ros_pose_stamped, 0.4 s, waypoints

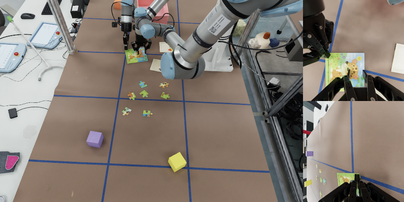R 599 -39 20, 2 57 -82, -3 -82 -57, 5. L 483 1 21, 0 0 -100, -97 -24 0, 47. Camera 397 1098 1017, 0 -57 -82, -100 -3 2
right_pose: {position: {x: 0.5987, y: -0.0385, z: 0.0196}, orientation: {x: -0.953, y: 0.020, z: -0.007, w: 0.301}}
right_gripper: {position: 0.0052}
left_pose: {position: {x: 0.4832, y: 0.0007, z: 0.0205}, orientation: {x: 0.787, y: -0.617, z: 0.001, w: 0.002}}
left_gripper: {position: 0.0469}

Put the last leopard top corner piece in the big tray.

right_pose: {position: {x: 0.5970, y: -0.0396, z: 0.0170}, orientation: {x: -0.954, y: 0.021, z: -0.005, w: 0.299}}
right_gripper: {position: 0.0047}
left_pose: {position: {x: 0.4695, y: 0.1608, z: 0.0468}, orientation: {x: 0.846, y: -0.533, z: 0.000, w: 0.003}}
left_gripper: {position: 0.0470}
